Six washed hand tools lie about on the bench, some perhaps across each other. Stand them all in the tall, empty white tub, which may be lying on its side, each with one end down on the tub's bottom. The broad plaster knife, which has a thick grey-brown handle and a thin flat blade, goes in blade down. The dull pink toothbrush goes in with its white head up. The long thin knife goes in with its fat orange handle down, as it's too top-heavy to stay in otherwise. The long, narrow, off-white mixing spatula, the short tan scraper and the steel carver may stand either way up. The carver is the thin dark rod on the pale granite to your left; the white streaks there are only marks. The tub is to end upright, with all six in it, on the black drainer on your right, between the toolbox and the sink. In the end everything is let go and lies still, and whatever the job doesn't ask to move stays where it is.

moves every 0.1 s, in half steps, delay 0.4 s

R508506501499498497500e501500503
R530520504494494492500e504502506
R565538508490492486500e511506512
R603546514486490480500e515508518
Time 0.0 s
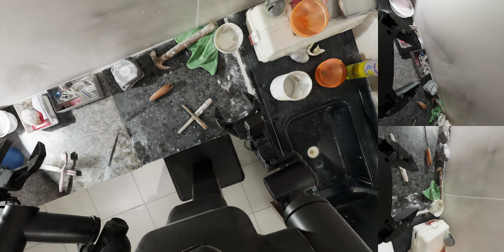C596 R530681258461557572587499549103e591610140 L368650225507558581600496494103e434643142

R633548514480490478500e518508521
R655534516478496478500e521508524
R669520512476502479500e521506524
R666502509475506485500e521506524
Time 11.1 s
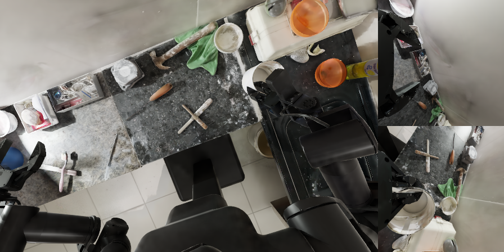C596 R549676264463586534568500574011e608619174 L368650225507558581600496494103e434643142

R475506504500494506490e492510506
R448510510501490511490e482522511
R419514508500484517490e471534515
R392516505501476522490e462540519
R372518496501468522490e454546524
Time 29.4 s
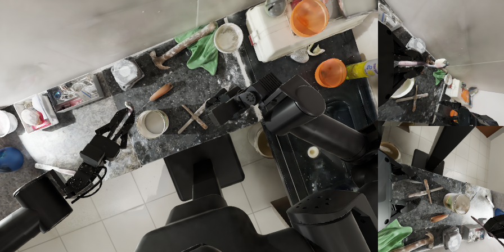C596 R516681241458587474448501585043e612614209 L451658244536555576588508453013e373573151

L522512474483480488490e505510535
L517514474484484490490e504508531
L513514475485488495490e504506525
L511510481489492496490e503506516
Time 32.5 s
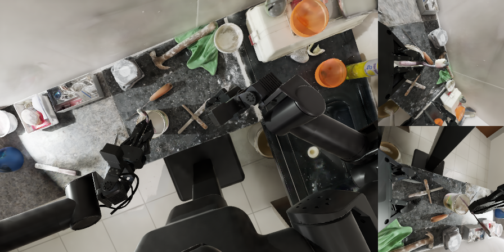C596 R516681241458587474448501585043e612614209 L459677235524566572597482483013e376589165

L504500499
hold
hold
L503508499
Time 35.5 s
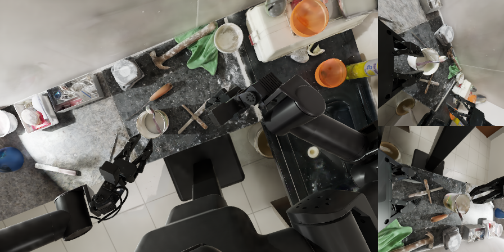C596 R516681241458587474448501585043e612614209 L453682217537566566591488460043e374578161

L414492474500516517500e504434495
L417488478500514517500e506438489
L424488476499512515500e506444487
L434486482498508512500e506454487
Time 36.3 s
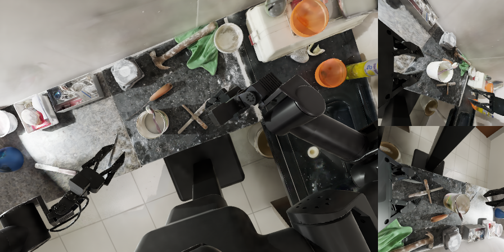C596 R516681241458587474448501585043e612614209 L426680206539574555580503440043e374556161

L496500499
L497500497
L497500497
hold
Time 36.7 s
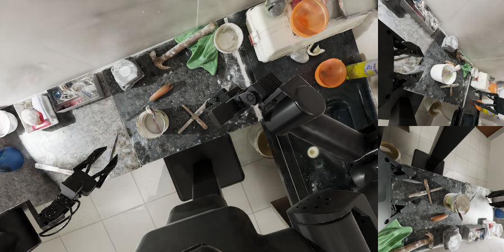C596 R516681241458587474448501585043e612614209 L422679205537575555579505439043e375553160

hold
L487512487498506506500e500500506
L451546451489522519500e502502526
L399584406479540537500e506506551
L351602374472558552500e511516573
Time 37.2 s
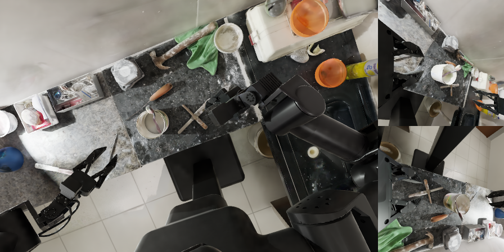C596 R516681241458587474448501585043e612614209 L422679205537575555579505439043e375552161

L316598364468572557500e514528587
L300582382468582557500e519542593
L305562416470584551500e524552589
L332544454474578540500e526556577
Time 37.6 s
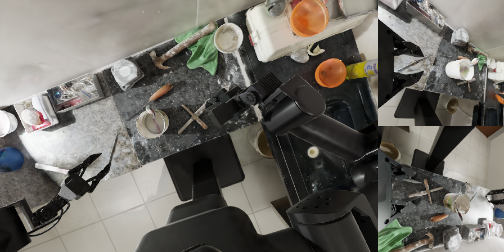C596 R516681241458587474448501585043e612614209 L403693189530588536557514419043e376554169

L374532484480562527500e522552558
L427522498488538515500e515538535
L475512498496516505500e507518515
L499504496
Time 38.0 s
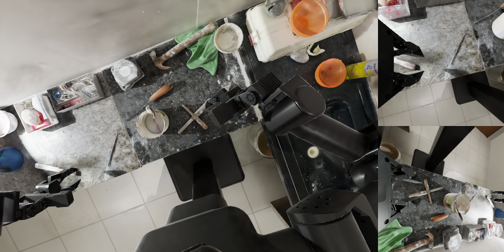C596 R516681241458587474448501585043e612614209 L363705171506600506498506400043e380561184

L503502497
hold
hold
hold
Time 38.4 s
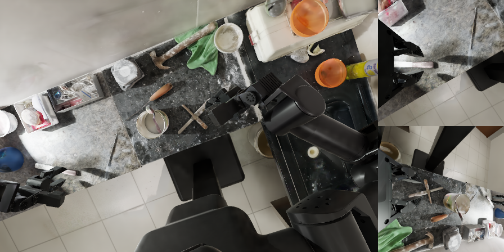C596 R516681241458587474448501585043e612614209 L354708171500600501481501402043e382567190

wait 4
L499508497
L497514497
L495518496
L498516495
L500512494
L501510496
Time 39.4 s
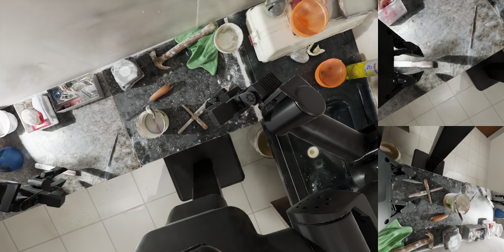C596 R516681241458587474448501585043e612614209 L354709171500600500480500402043e382568190

L501512498
L501512498
L499512497
L499510497
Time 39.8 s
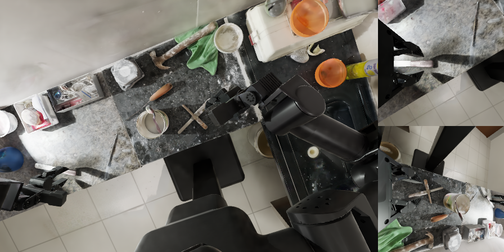C596 R516681241458587474448501585043e612614209 L353712170500600500480500402043e382570189

L501510498
L501506498
L501506498
L501508498
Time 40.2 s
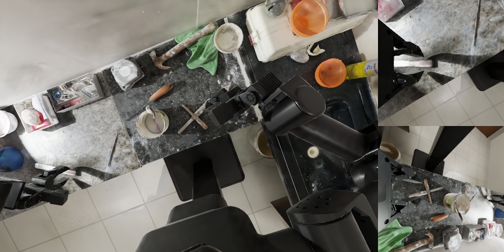C596 R516681241458587474448501585043e612614209 L353714170500600500480500402043e381572189

L501510498
L501510498
L501510498
L499510497
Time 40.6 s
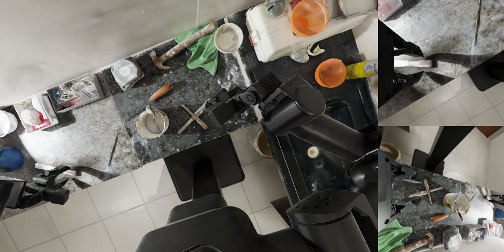C596 R516681241458587474448501585043e612614209 L353715170500600500480500402043e381573188

L499510497
L501506498500498500460
L501502498500498500460
L500502500500498500467
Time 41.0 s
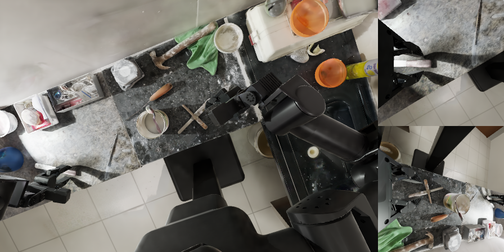C596 R516681241458587474448501585043e612614209 L353717170500600500480500402043e381575188

L500502500500498500477
L500500500500500500477
L500500500500500500477
L504476501
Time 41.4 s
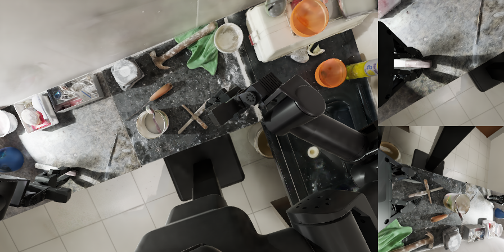C596 R516681241458587474448501585043e612614209 L353718170500600500481500402025e381575188

L507452505
L528432522504492489490
L551426543506484477490
L563428551507482473490
L568434555509482474490
L573436553510480472490
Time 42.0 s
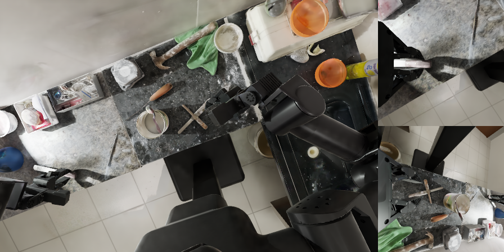C596 R516681241458587474448501585043e612614209 L357711170504600500483501401025e382569188

L573434551510480472490
L572436548508480471490
L573436551508480471490
L570438548508480471490
